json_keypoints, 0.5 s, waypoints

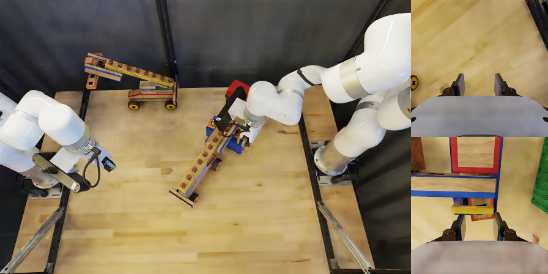R 75 -226 88, 0 0 -100, 83 -56 0, 41. L -34 269 183, 1 0 -100, 58 82 0, 48. Camera -350 -63 988, 44 0 -90, -4 -100 -2
{"right": {"points": [75.4, -226.3, 208.0, 50.2, -209.3, 88.0, 100.5, -242.9, 88.0]}, "left": {"points": [-34.7, 269.3, 302.7, -13.9, 296.5, 182.8, -53.1, 241.2, 182.6]}}

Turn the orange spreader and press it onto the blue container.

{"right": {"points": [67.6, -221.2, 208.1, 44.2, -202.5, 88.1, 91.1, -239.5, 88.1]}, "left": {"points": [-34.8, 269.2, 302.7, -13.6, 297.1, 182.9, -53.7, 240.6, 182.6]}}
